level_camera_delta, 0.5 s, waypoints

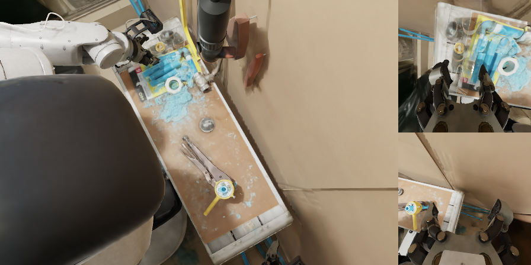R 241 866 -171, 60 57 56, 68 2 -74, 121. L -160 1005 439, 37 88 31, 64 1 -77, 64. Camera 1070, 0 99 17, 100 0 0

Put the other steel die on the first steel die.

L546508574501476498501
